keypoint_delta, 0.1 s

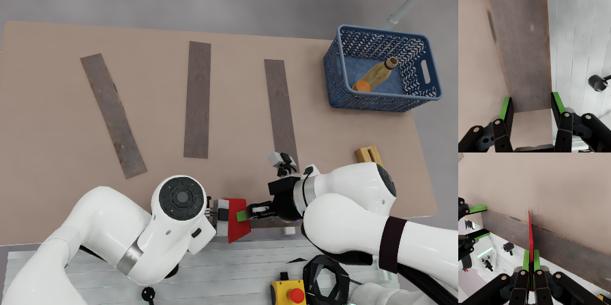R 204 810 119, -59 80 -9, 79 60 13, 5. L 30 849 104, 0 100 0, 6 0 -100, 56. Camera 857, 19 93 32, 98 -20 0

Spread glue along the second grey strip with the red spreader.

R524498498515511504509504502 L500500500497500540503500460
